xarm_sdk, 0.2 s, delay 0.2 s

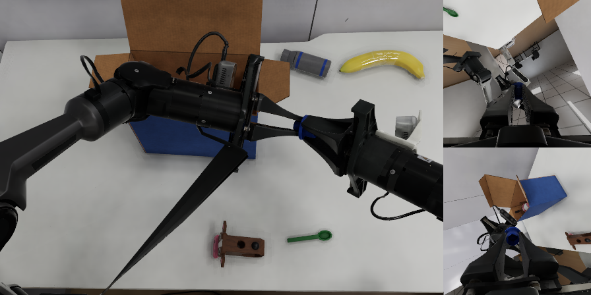R 245 -119 312, 60 74 -32, -33 -13 -93, 23. L 260 -87 304, -12 -96 -25, 84 -23 49, 15. Camera -11 -21 851, 40 5 -92, 1 -100 -5
right.set_servo_cartesian([244.5, -118.8, 312.0, -108.8, 9.7, -42.1])
right.set_gripper_position(194)
left.set_servo_cartesian([259.8, -87.2, 304.2, 117.1, 56.4, 16.1])
left.set_gripper_position(127)

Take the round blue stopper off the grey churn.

right.set_servo_cartesian([244.0, -117.0, 314.0, -108.4, 9.3, -41.5])
right.set_gripper_position(359)
left.set_servo_cartesian([259.0, -86.6, 303.5, 117.2, 56.1, 15.8])
left.set_gripper_position(79)
